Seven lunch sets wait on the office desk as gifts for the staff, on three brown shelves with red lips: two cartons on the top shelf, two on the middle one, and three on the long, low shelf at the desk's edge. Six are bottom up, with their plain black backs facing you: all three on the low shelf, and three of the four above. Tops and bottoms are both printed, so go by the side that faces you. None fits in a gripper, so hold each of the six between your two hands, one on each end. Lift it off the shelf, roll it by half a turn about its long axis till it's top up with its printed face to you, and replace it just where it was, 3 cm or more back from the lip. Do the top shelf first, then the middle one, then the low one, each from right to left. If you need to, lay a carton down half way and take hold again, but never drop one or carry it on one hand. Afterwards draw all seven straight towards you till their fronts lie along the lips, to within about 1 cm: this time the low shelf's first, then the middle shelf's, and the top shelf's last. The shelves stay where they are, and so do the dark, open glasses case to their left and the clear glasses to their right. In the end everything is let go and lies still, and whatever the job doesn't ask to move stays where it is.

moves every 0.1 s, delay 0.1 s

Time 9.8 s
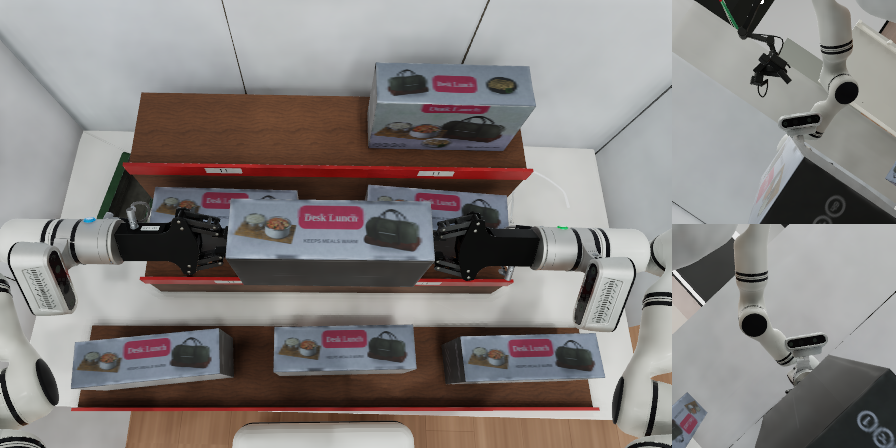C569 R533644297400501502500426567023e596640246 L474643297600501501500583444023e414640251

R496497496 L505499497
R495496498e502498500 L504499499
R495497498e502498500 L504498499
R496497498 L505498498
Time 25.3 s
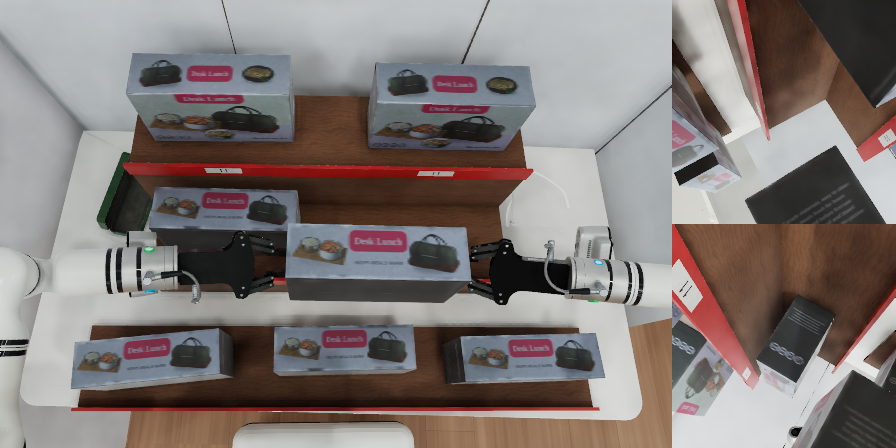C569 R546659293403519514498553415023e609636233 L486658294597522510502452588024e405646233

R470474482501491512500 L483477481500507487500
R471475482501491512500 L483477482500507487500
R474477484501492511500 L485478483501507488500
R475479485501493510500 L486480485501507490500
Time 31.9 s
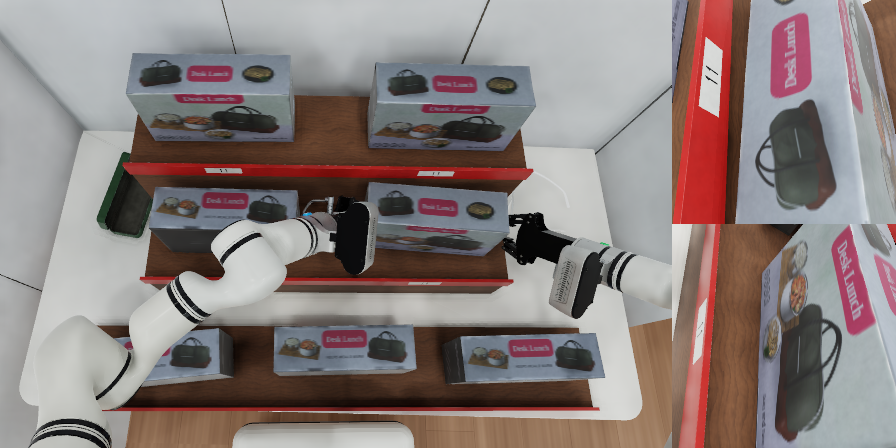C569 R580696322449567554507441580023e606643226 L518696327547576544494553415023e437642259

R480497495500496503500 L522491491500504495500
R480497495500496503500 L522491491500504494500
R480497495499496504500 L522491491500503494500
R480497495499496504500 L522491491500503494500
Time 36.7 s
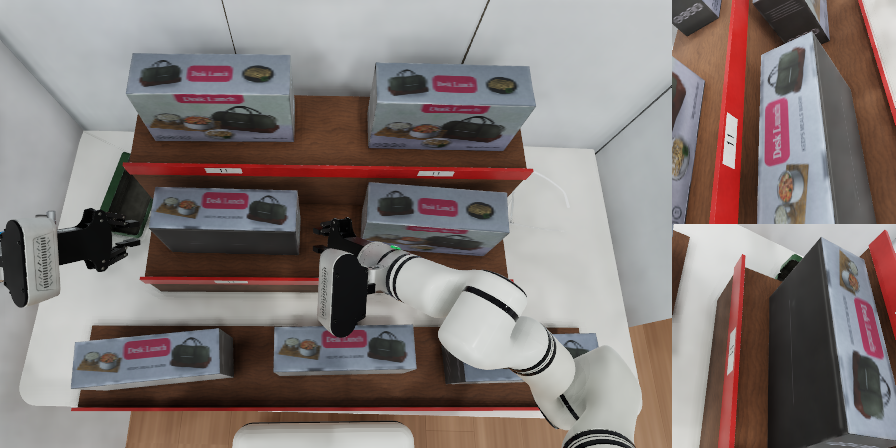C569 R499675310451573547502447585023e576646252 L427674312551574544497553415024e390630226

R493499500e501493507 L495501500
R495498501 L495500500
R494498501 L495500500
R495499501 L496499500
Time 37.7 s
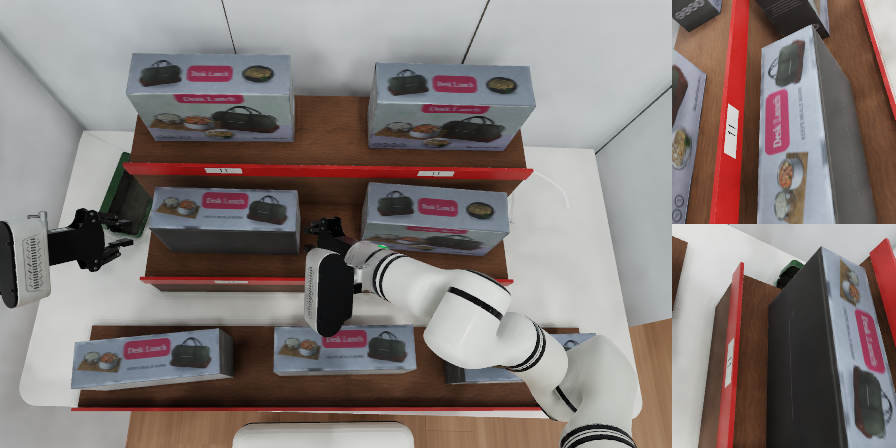C569 R495675310451573547502447585023e575645253 L424675312551574544497553415024e390631227

R500516510 L500517510
R500523515 L501523514500499499500
R501526516 L501526516
R501526516e506500498 L502527517
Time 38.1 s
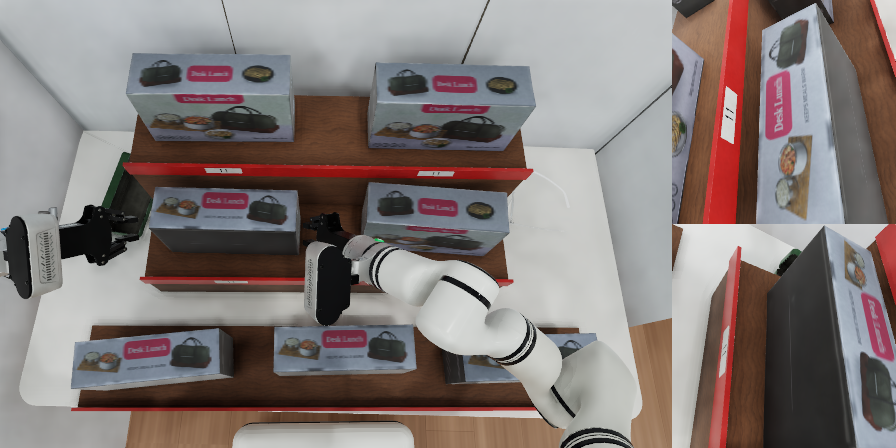C569 R495682315451573547502447585023e575646252 L424682316551573545497553415024e392633230

R500525516e505499500 L502526516
R502524517 L502525516
R497519513 L505520513
R493514508 L509515510
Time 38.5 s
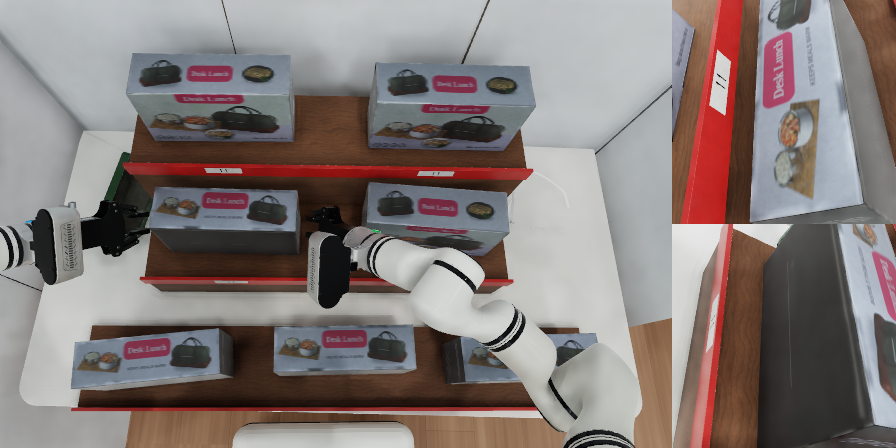C569 R496692322451574547502447585023e576647251 L425692323551573545498553415024e397635235

R487506504 L512509506
R486503502 L514505502
R478494496501497503500e496494507 L520498500500501498500
R473487491501496506500e499494507 L525495498500503495500
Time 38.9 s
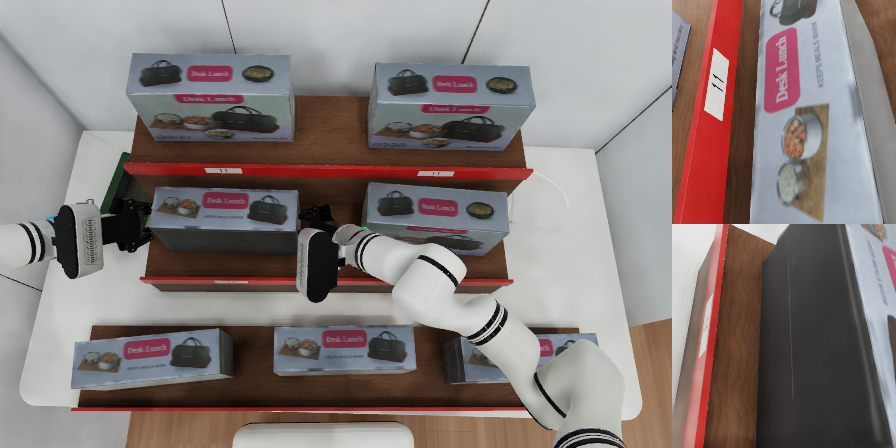C569 R492696324451574547502447585023e573647252 L429695325551573545498553415024e399637237

R476484492501496506500 L523493498501504495500
R478483492501496505500 L521491498501504495500
R480475491501494509500 L522483497501506492500
R483468490501492513500 L523476495500508489500
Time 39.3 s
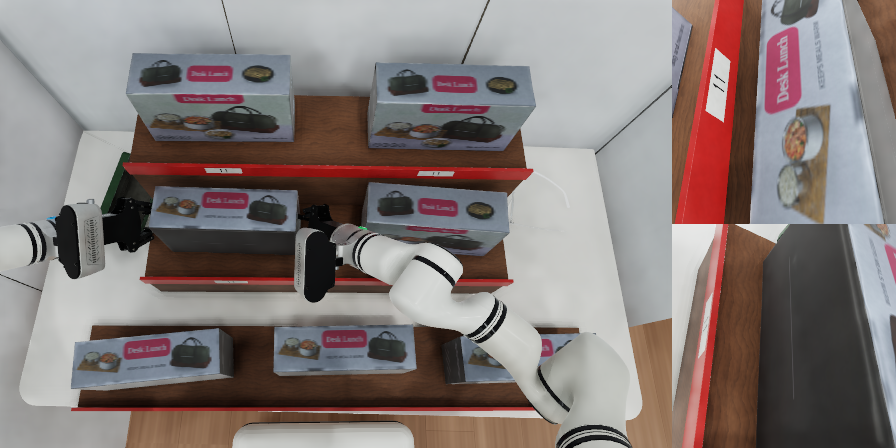C569 R491694323450573546501447585023e576645253 L429694325552573545498554416024e399637237

R491463486501491517500 L529468490500509485500
R498461482501490519500e538496488 L534465485501511483500
R504462479500490518500e539495484 L537467482501511483500
R507463478500491517500 L538467481501511484500
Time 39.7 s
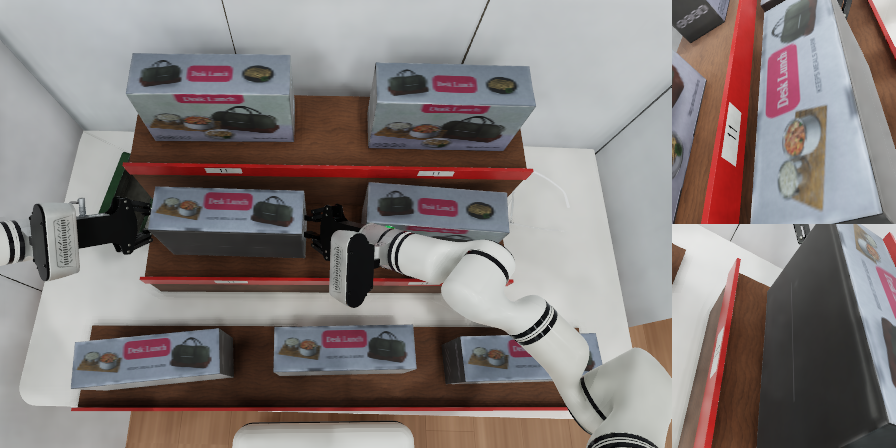C569 R495686319435564541500447585023e587644249 L433686321565565539498553415024e398634239

R507465476499491517500 L537469479501511485500
R508467476498492516500 L537469479501510485500
R510468476498492515500 L536470478502510485500
R512471475498491514500 L537472477501510485500
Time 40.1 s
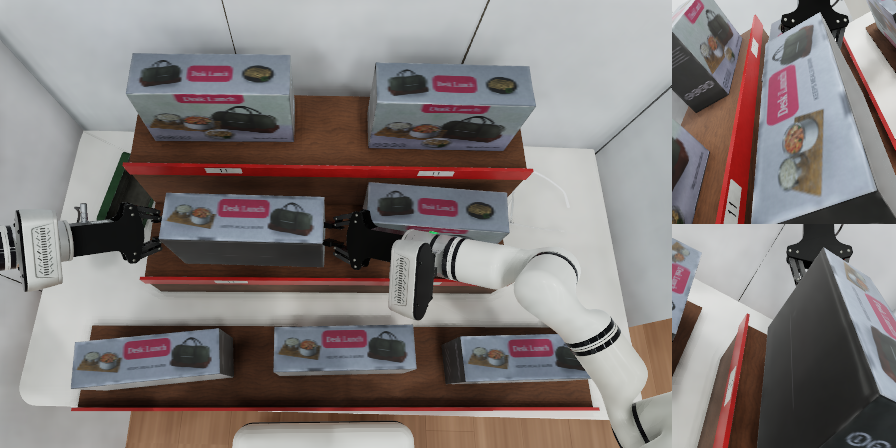C569 R503676312421551533500446584023e598643240 L442676314578553532499553415024e398634239

R512472475498491514500 L536473477501510485500
R512472475498491514500 L534473477501510485500
R513473475498491514500 L533474477501510486500
R513473475499491514500 L532474478501510486500
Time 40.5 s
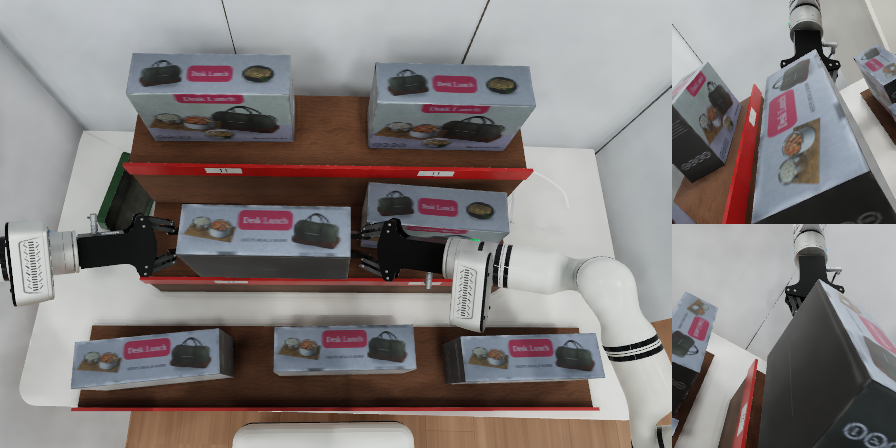C569 R512668305411538525500446584023e602643234 L451668306589540524499553415023e399637239

R514473476499491514500 L532475478501510486500
R515473476499491514500 L531476478501510486500
R516474477499491513500 L530476478501510486500
R516474477500491513500 L529476478501509486500
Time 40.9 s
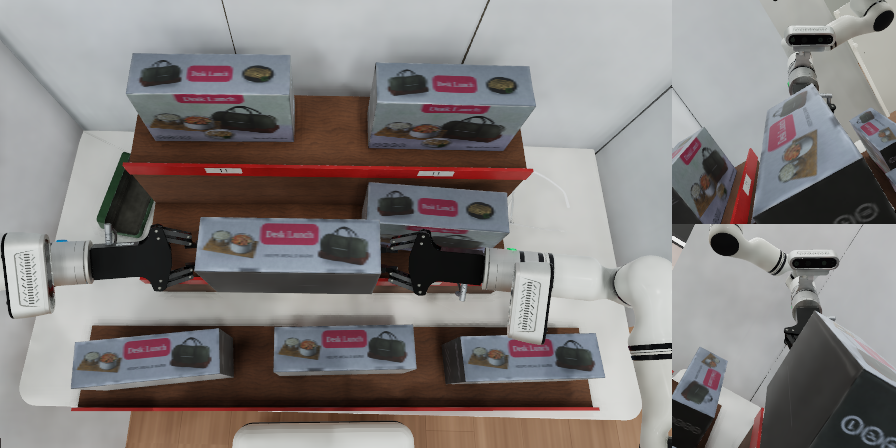C569 R522659296403521514501447585023e604643231 L462658297597522513499553415023e403640239

R516475478500491512500 L529477479501509487500
R516475479500491512500 L528479479501508488500
R516476481501491511500 L527480481500508488500
R515478482501492511500 L525482482500508489500
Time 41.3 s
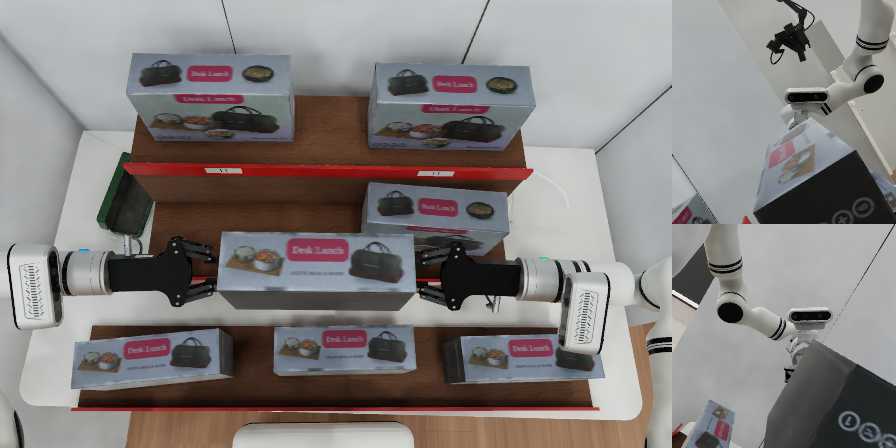C569 R530651288400505504501447585023e604642232 L471650289600505503499553415023e406644238

R506486489501495507500 L516489489500505493500
R498493495501497502500 L508496495501502497500
R496495497 L505499498
R496496497 L505499498
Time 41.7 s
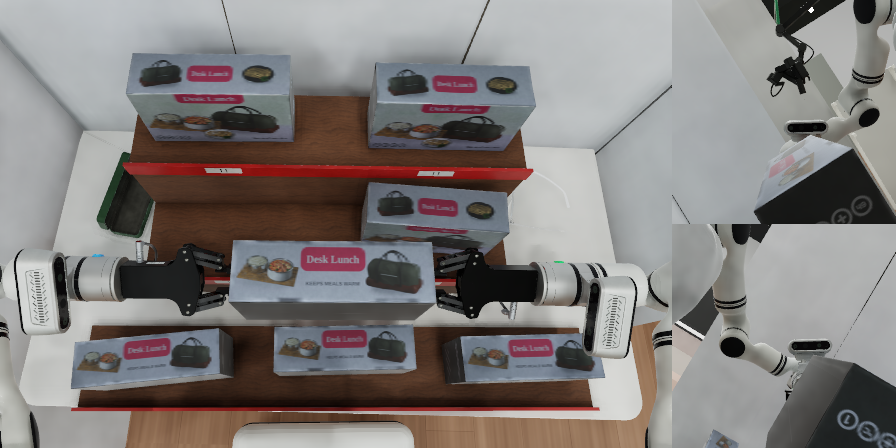C569 R533649286400500501501447585023e604641234 L474648286600500500500553416023e409646238

R496496497 L505499498
R496496497 L505499498
R496496497 L505499498
R496496497 L505499499
R496496497524499502500 L505499499523501500500
R496496497547499503500 L505499499546501501500
R496497496551498503500 L505499498550502501500
R495497497551498503500 L505499498551502501500
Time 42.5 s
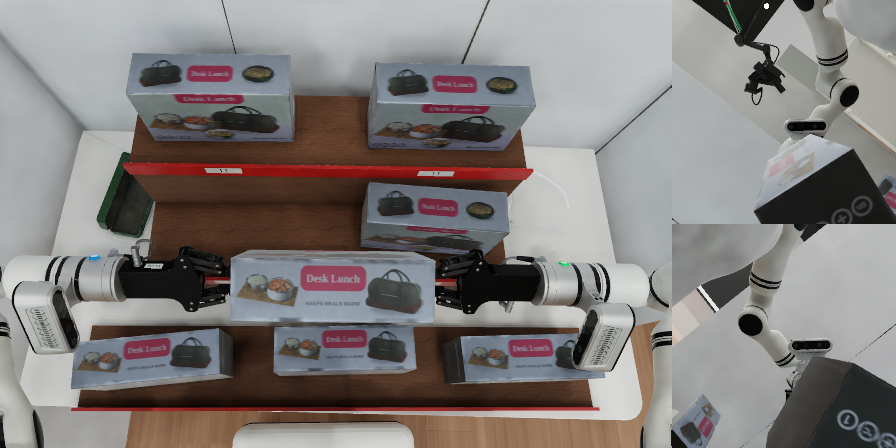C569 R533648286400501502500415552023e603643234 L474648286600500499500585448023e410647238

R495496497551498503500 L504499499551501500500
R495497496552498503500 L505499499551501500500
R496497496551498503500 L505499499550501500500
R496497496551498503500 L505499499551500500500e500501498
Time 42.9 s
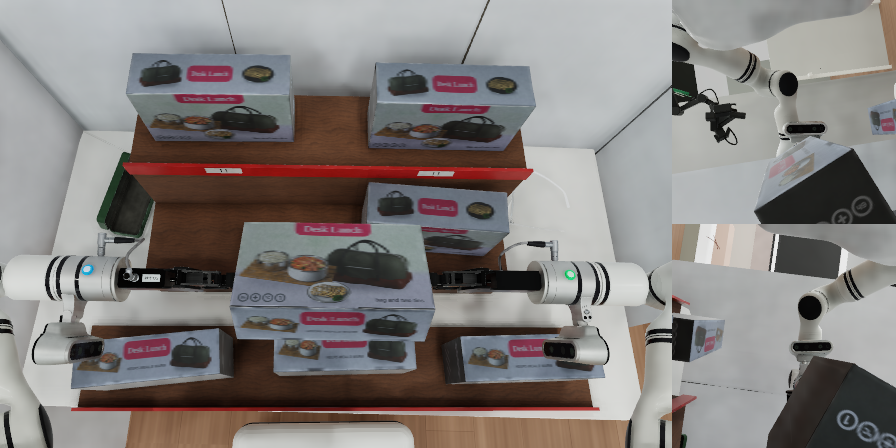C569 R533648286400500502499403475023e600645235 L474648286600500499500597525023e411647239

R495498496551498503500 L504498499551500500500e500501497
R494498495551498502500 L503498500550500501500
R495498496551498502500 L504498500551501501500
R496499496552498502500 L505498500551501500500
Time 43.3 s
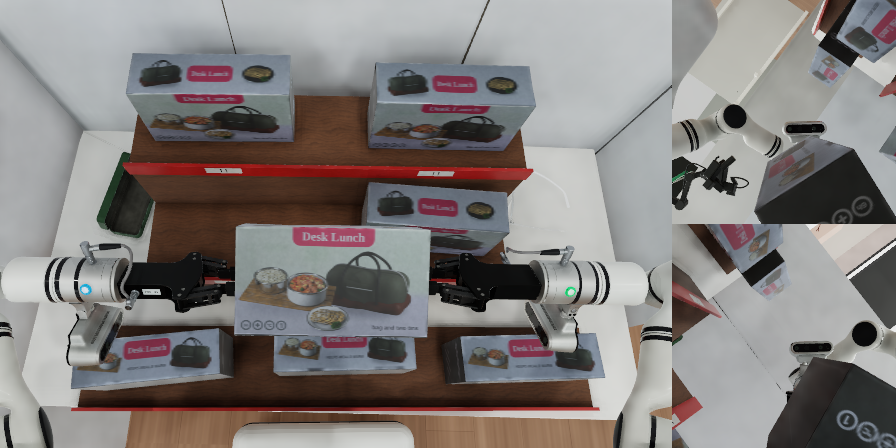C569 R533648286400500502499451413023e597646236 L474648286600501499501549587023e412648239

R496499496551499503500 L505498500550501500500
R496498496551499503500 L505498499551501500500
R496498497551498502500e500499501 L505497499551501500500
R496499497551498502500e501499501 L505497499551501500500e500501499
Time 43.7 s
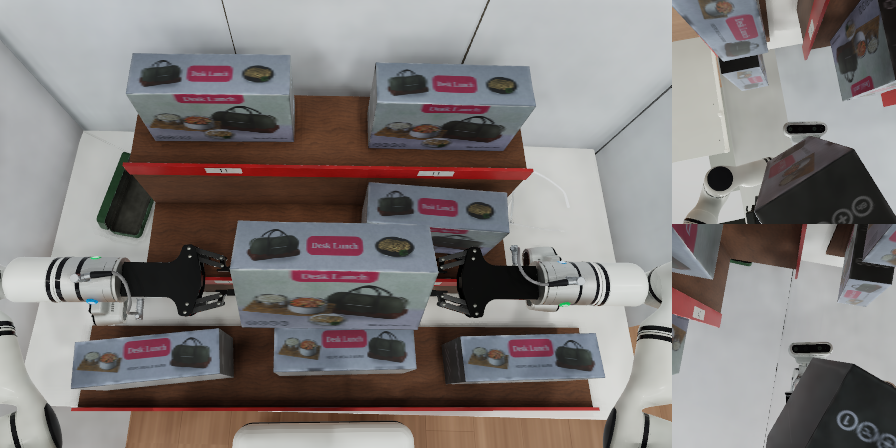C569 R533647286400499501499538408023e596647237 L474648286600501499501462593023e413648239

R491504502528500498500 L500502503528500502500e493497497
R485509506505502495500 L493506507505498504500
R479513510501504493500 L487511512500495507500
R475515511501505492500 L484516515500494509500
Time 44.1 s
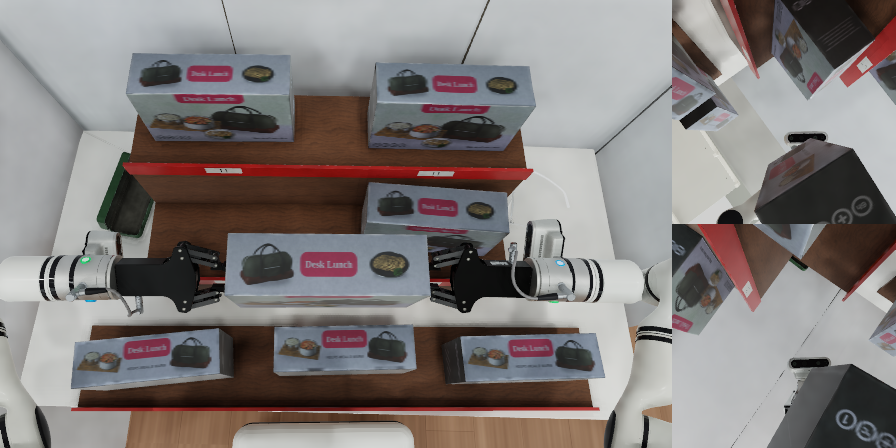C569 R530650289400505505499559419023e595648236 L471650289600505503501441581023e410647239

R473515511501505492500 L483517516500494509500
R472515511501505492500 L483516516500494509500
R470514511501505492500 L483516516500494509500
R469513510501505492500 L484515516500494509500
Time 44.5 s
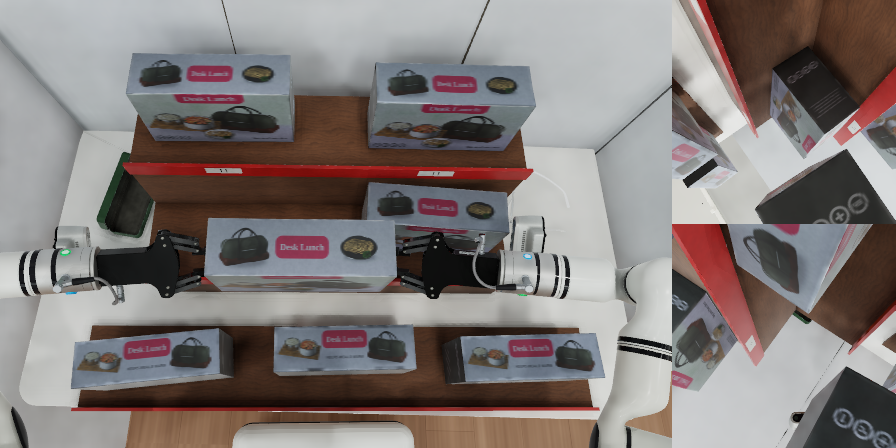C569 R522659297403520516498558419023e592651233 L462658297597520513501441581023e406644238

R469512509502504492500 L485515515500494509500e491494495
R468511508502504492500 L485515515501494509500e492494495
R466510508501504493500 L486513515501495509500
R466510508501504493500 L487513515501495509500
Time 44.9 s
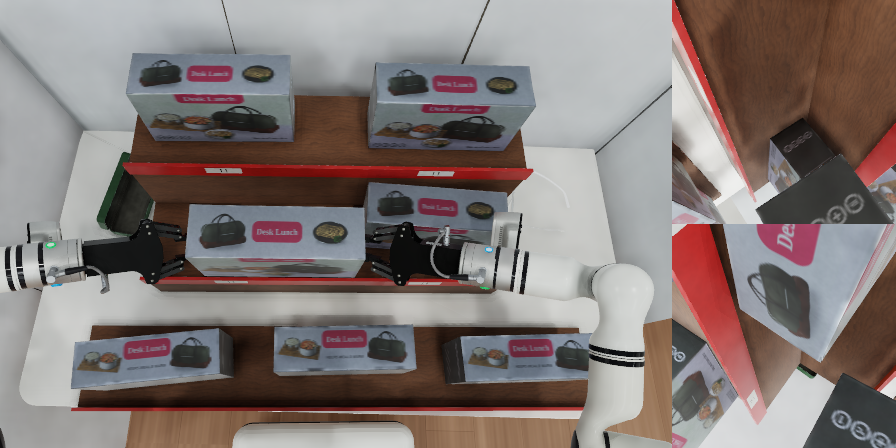C569 R514667304410535527498558419023e587654232 L453667304590536525501441581023e402641237

R465510508501504493500 L488514515501495508500
R463509508502504493500e490501507 L489514515500495507500
R463509508502503493500e492499510 L490514515500495507500
R463507508502503493500 L492513515500496507500
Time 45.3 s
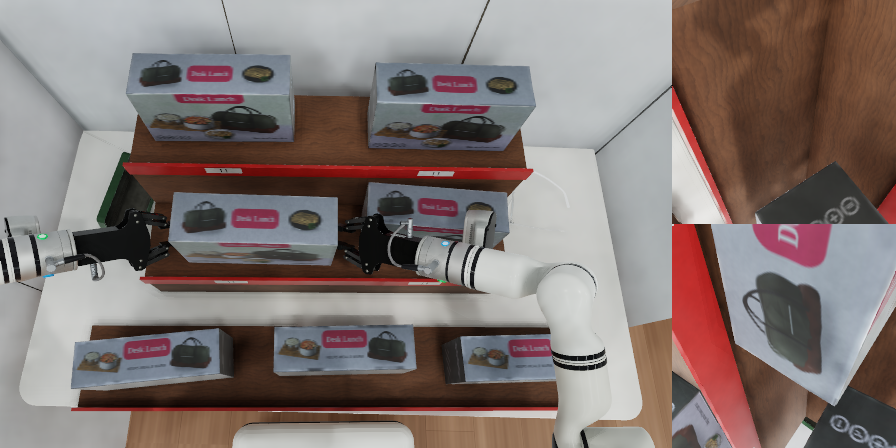C569 R505676312421548537497558419023e582656234 L444675312580549534501441581023e400639236

R461507508501504493500 L492514515501496507500
R460507507502504494500 L493514516501495507500
R461507506502503494500e485495517 L496514514500496507500
R464506504501502495500e490491519 L501513511500497505500
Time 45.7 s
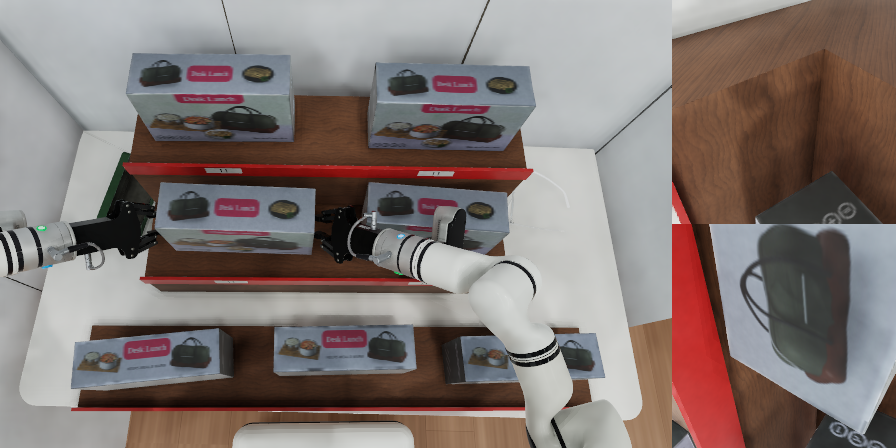C569 R497684319434560545496558418023e576656238 L435684320567561542502441581023e400639236

R470500503503500497500 L507508508501498502500
R473499499502501498500 L512507505501498502500
R473500495501501498500e491494511 L513508503500499502500
R474500494501500498500e496491514 L515507501500500501500
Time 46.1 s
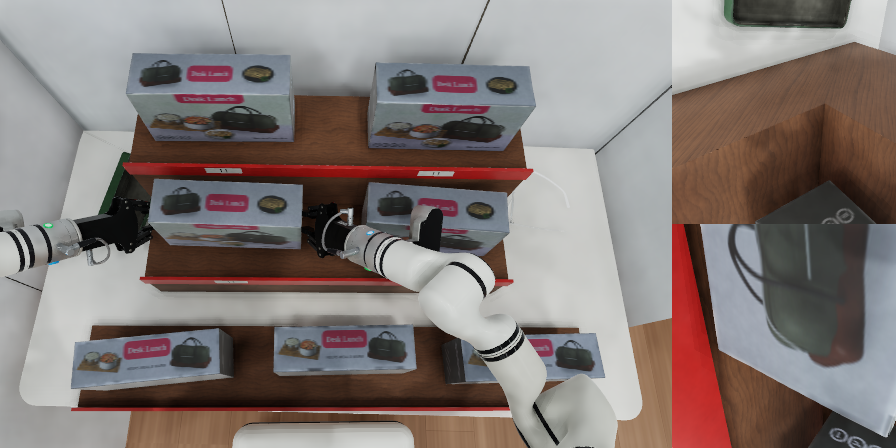C569 R492691323446568550496558418023e572653244 L430691324555568548503441581023e401641234

R476495496503498500500 L518503501500500499500
R476493496502498501500 L519501501501501498500
R476491493501498503500 L519499500501502497500
R477491491501496505500e505492509 L519499498500502496500
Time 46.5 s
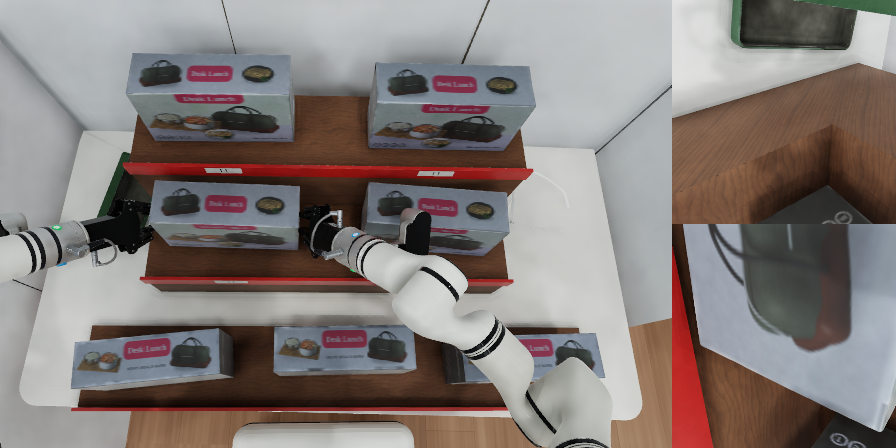C569 R491694324452570552497559419023e571651247 L429693325551570550503441581023e402643233

R478493490501496505500e510490510 L520500498500503496500
R480492493501496505500 L521500499500503495500
R480493492501496505500 L522501498500503495500
R481493491500496505500 L522499498500503495500
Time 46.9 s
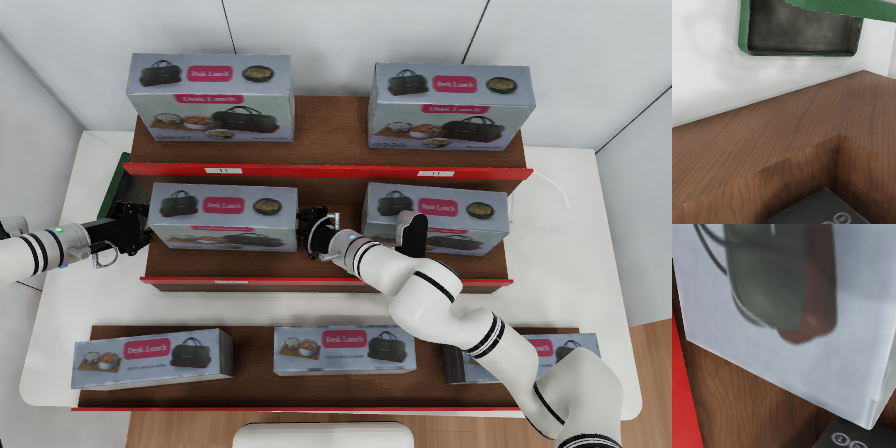C569 R491695324451570553497559419023e573649250 L428695325550571550502442581024e402643233

R481493491500496504500e502495505 L523497498500504495500
R481493491500497504500e501495505 L523496498500504495500
R482492491500497504500 L523494498500504495500
R482492491500496505500 L524494498501504495500
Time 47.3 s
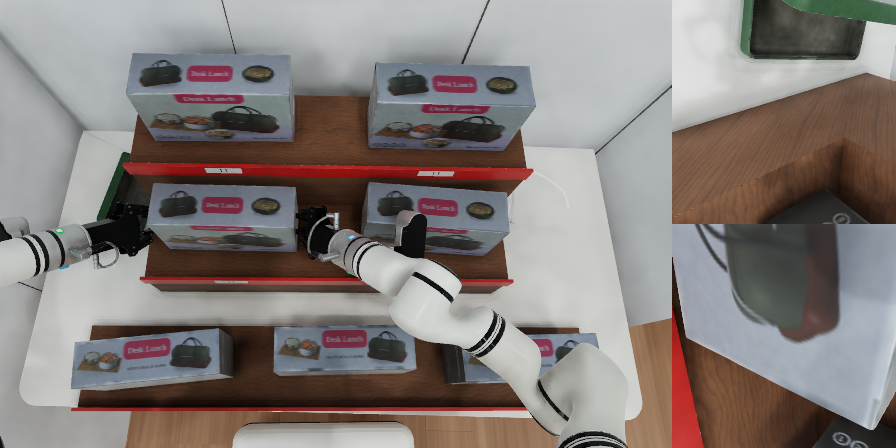C569 R490695324451569553498560420023e574648250 L428696325550571550502442581024e402643233

R482492491500496505500 L524494498501504495500
R482492491499497505500 L523494498500504495500
R482492490499497504500 L523495498500504495500
R482492490499497504500 L523495498500504495500
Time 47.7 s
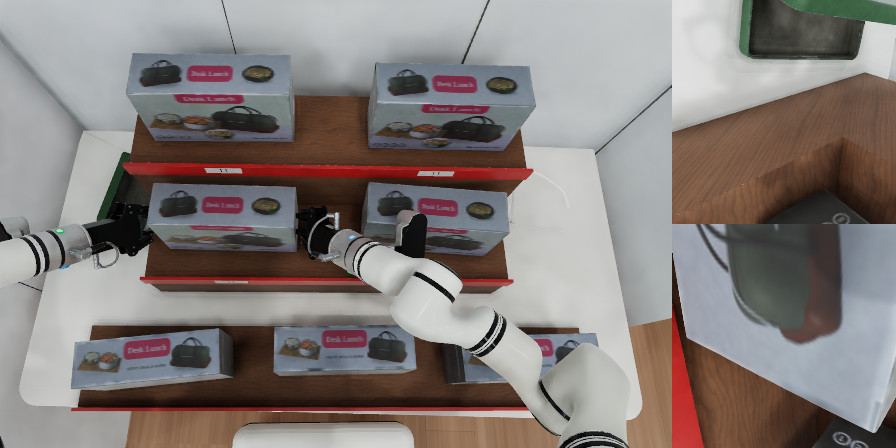C569 R490695324451569553498560420023e575648251 L428696325550571550502441581024e402644233

R482492491500497504500 L524494498500504495500
R482492491500497505500 L524494498500504495500
R494498495496499502500 L512497499496502497500
R507504499491500498500 L500500500492500499500
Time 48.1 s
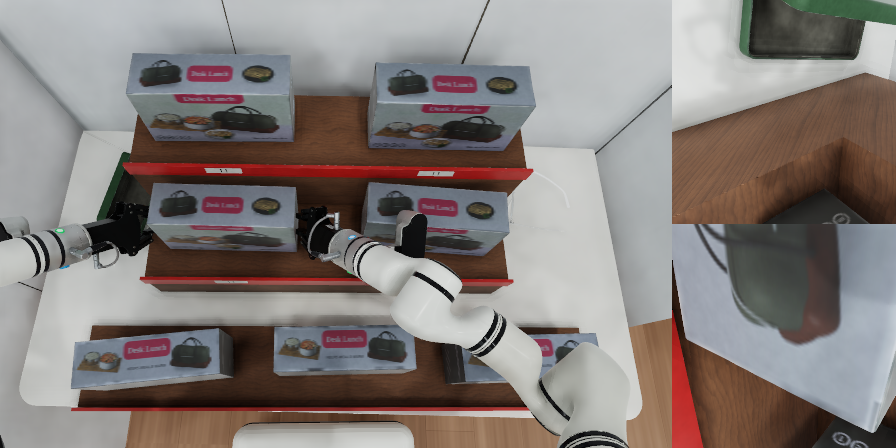C569 R490695324451570552497558419023e575647251 L428697325550572548502443582024e402642234

R513499498494500498500 L493495499495501499500
R517493498 L487491499
R521495487498498500500 L486496484497498502500
R523497476497497499500e528496493 L490501471494497504500
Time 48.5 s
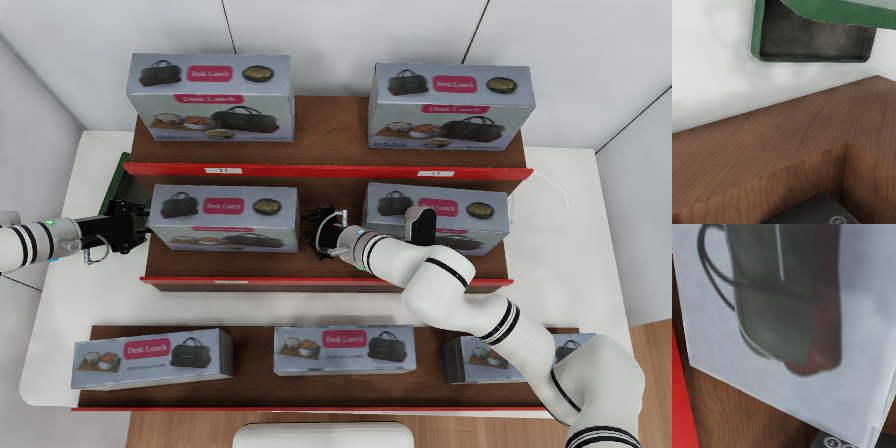C569 R495694320450574546500553415023e579644252 L425694323550574544501448586024e400639236

R519499479498498499500 L493505472494498504500
R521500481497498499500 L498504475494499503500
R526499478496499499500 L504502473494499503500
R527499478497499498500 L505502472494499503500
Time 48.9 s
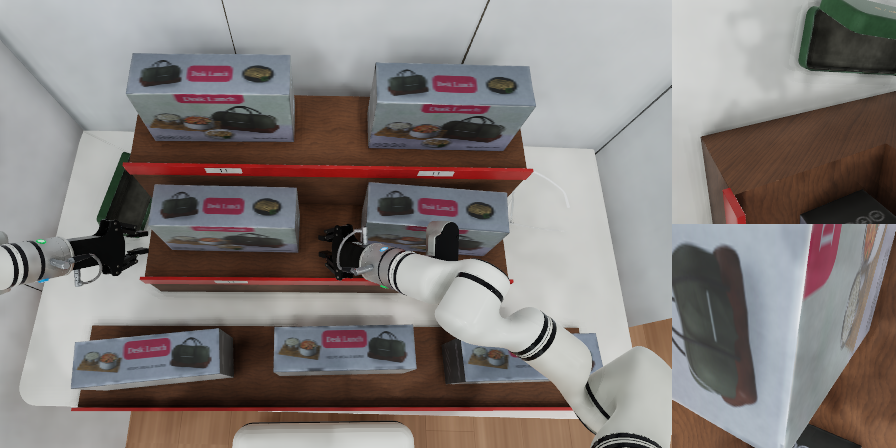C569 R503693310449576541503549413023e589643248 L424695312545580539501456590024e397640229

R528499481497500498500 L509502474495500502500
R530499483496500499500 L514501476495500501500
R533499484496501499500 L519501479495500500500
R534499485497501499500 L523501481496500500500
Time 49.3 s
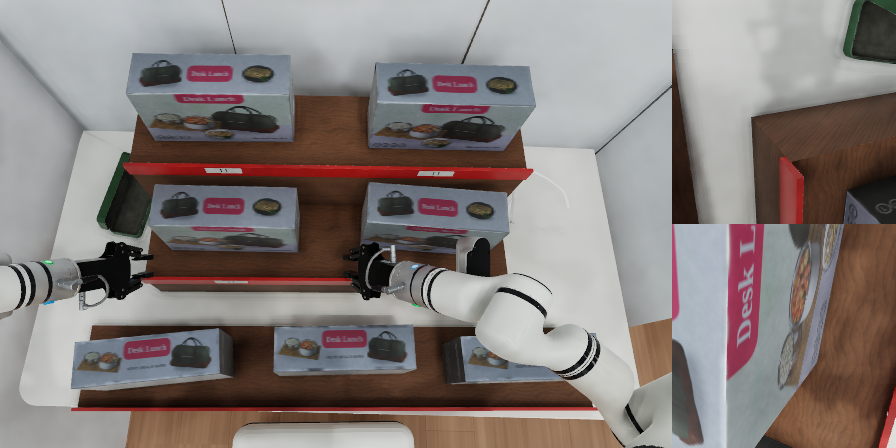C569 R515692302450579537504544410023e598641242 L429695302544584533501462593024e397641224

R534499487497501498500 L526501483496501500500
R535500488497501498500 L528501484496501500500
R534499489498501498500 L530500487496500499500
R535499490497502498500 L532499488497501499500
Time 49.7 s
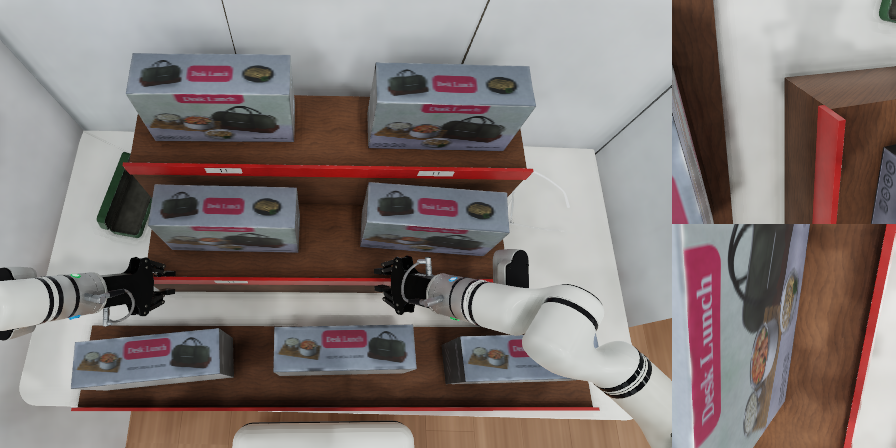C569 R526692297452581534504541409023e606638236 L438694296544585529501467595024e398644223

R534499491497501498500 L533499489497501499500
R534499491 L534499490497501499500
R534499491498501499500 L534499492497501499500
R533499492498502498500 L534499493497501499500
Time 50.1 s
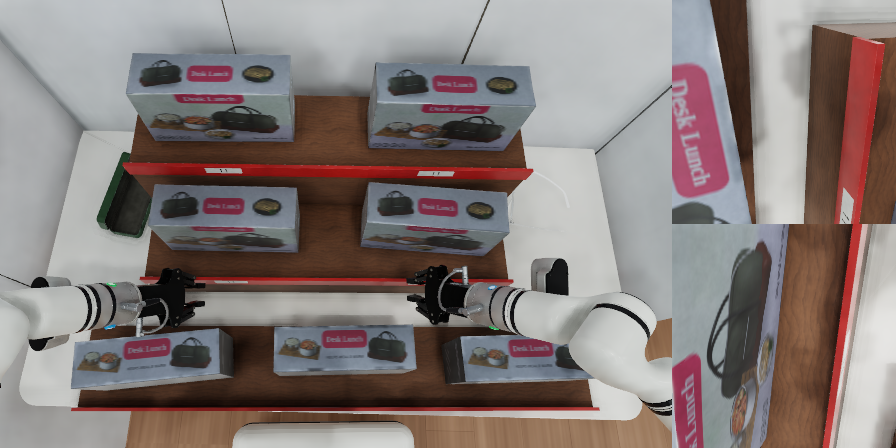C569 R541691292454583532505538408023e614632227 L453694290545586524501473596024e402647226

R533499493498502498500 L534499493497501500500
R532499492498501498500 L535499493497501500500
R533499492498502498500 L536499493498501499500
R532499492498502498500 L535499493498501499500
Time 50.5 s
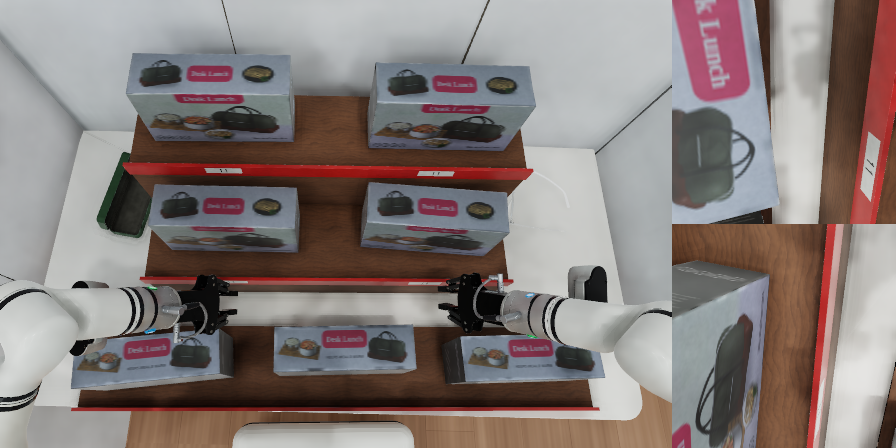C569 R552691289456584531504536407023e618628220 L465694287545587520501477597024e407649231

R532499492498502498500 L535499494497501499500
R532499491 L535498494497501499500
R532499491498501498500 L535498493497500500500
R531500490497502498500 L535499493497500500500
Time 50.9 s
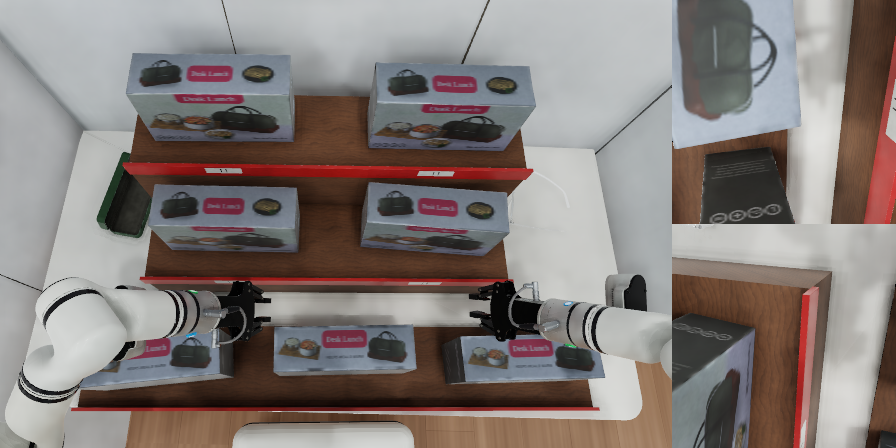C569 R565690286458586530504534406023e621623213 L479693284546587517500482598024e415651237

R530499491 L536499494498501499500
R531499490498501498500 L535499494497501499500
R530499490498502498500 L535499493497501500500
R529499491e501496488 L535499493497501500500
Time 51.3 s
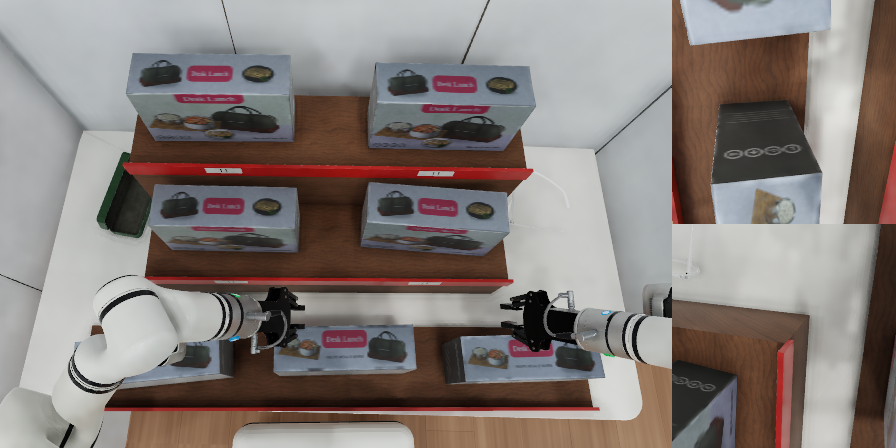C569 R577690282461588528503532405023e623619207 L493693281546588513500486599024e424652243

R530501490498501499500 L535500493497501500500e516494517
R529501490497501498500 L535500493497500500500e514491518
R528500490498501498500 L535499494498501500500
R528500490 L535500494498501499500
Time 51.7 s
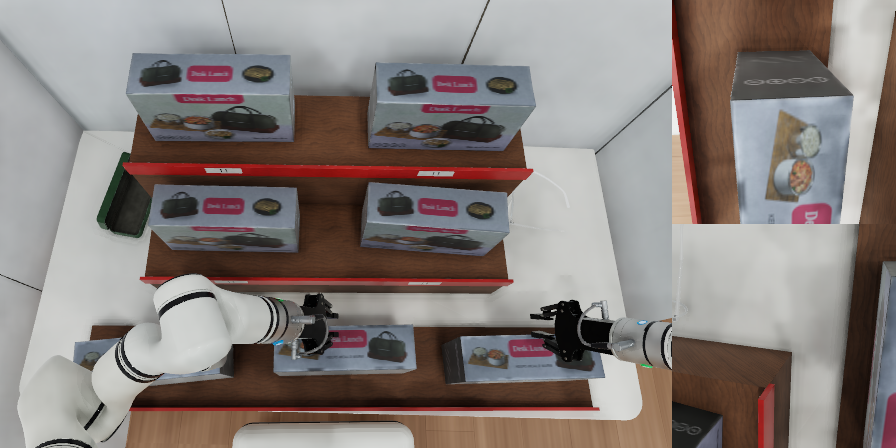C569 R590690277463589526503529404023e623617203 L508693278545589508499491600024e433649251

R528501490498501499500 L536501493497501499500
R528501490498502498500 L536501493497500500500e517487518
R527501491 L536500493497500500500e515483520
R527503490498501499500 L534501495498501500500
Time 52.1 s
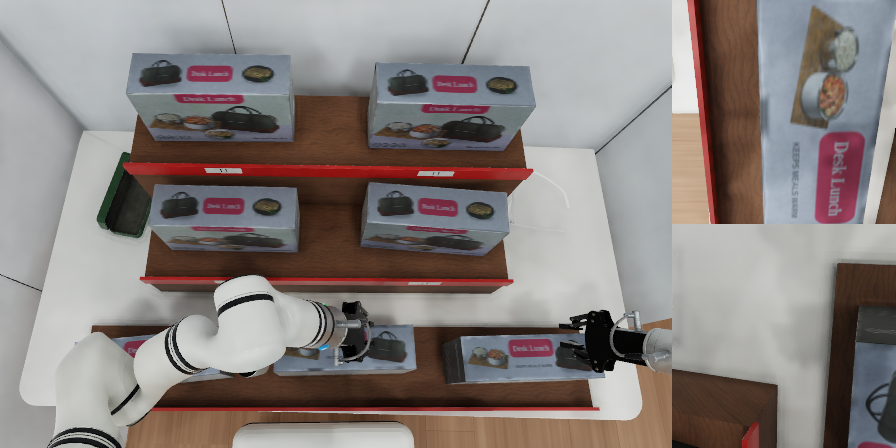C569 R600690273465590525503528404023e623615200 L521694275546589504499496600024e442647255

R526504490497501499500 L534502494498501500500
R525503491 L536502492497501500500e522485512
R524504491499500499500 L536503493497500500500e521481514
R524506491498501498500 L534503494497500500500
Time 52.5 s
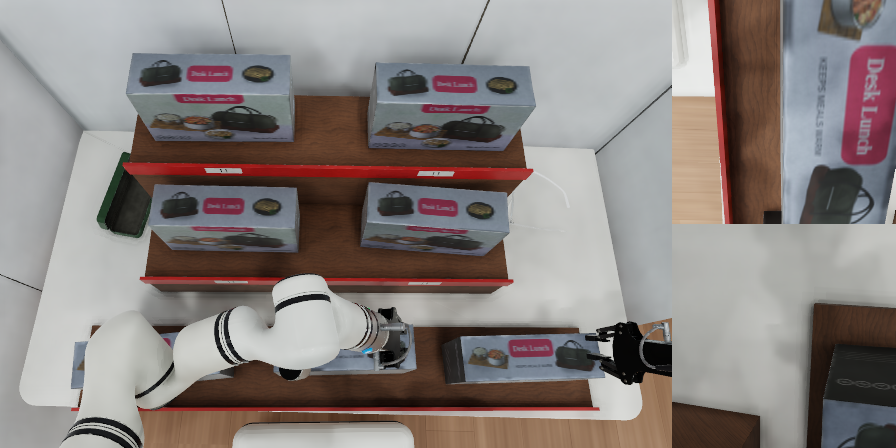C569 R611692269466591523503525403023e623614200 L535695272545589501499500600024e451642259

R514503495 L520502495
R512504496e499505502 L519501494
R514505495e499506503 L521503496498500500500e513483509
R514506494499501500500 L523502494e513479511
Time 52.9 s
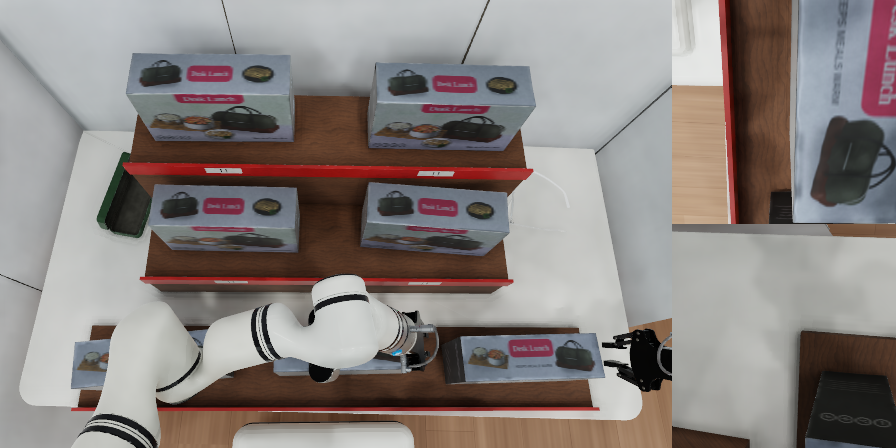C569 R618694266468592522502524403023e623614200 L544696270545590498499503600024e458638261

R507502497 L512500500
R505502498499500500500 L510501499499500500500
R506504497 L510502498
R506504497 L512501496e507485506
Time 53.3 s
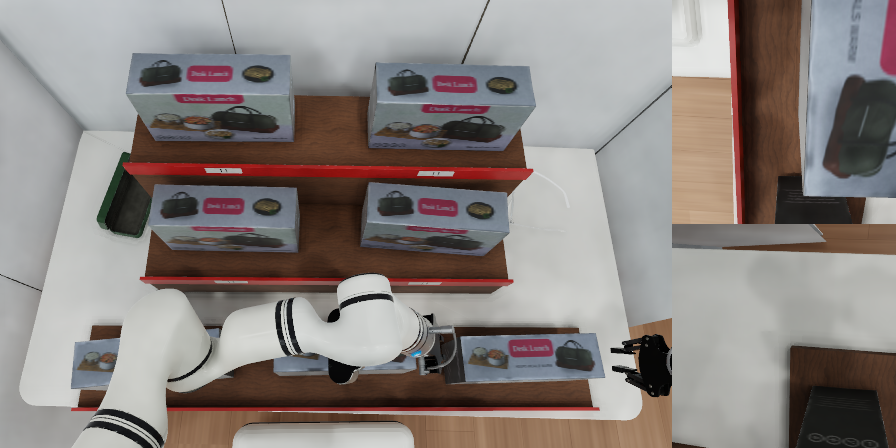C569 R622696264468592521501523403023e623615201 L550697269544590496498505600024e462632264

R504503497 L510501496499500500500e505482508
R504502498499500499500 L507501501
R504502498 L506501500
R504502498 L506501498
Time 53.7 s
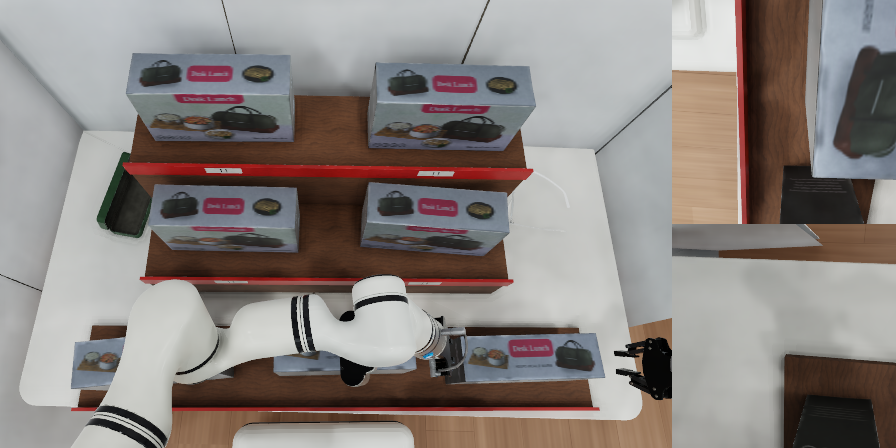C569 R624697263469593520501522402023e623615202 L553697268544590496498506600024e464628265

R504502498 L507501497499500500500e506488504
R503502498 L507501498e505485505
L503500501
hold
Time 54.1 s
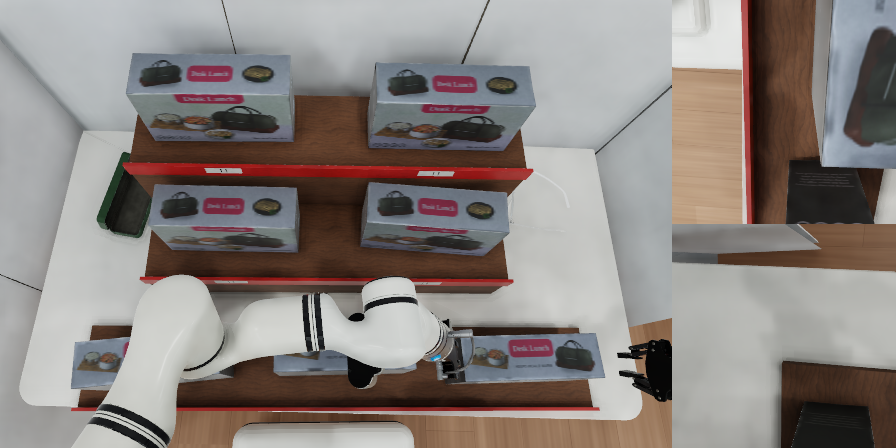C569 R625698263469593520501522402023e623615202 L555698267544590495498507600024e466625266

hold
hold
R500505501 L500505499
R500511502 L500511499
R499521506 L500522498
